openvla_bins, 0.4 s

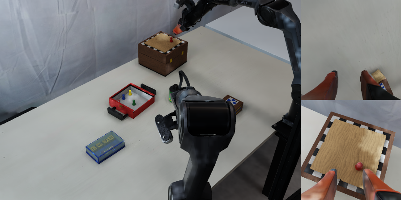R 111 -294 1452, -60 44 67, 37 -59 72, 27. L 119 97 1085, 14 44 89, -30 -84 46, 26. Camera 870, 0 -78 -63

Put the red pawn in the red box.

130 125 131 127 129 131 71 128 128 128 128 128 128 68
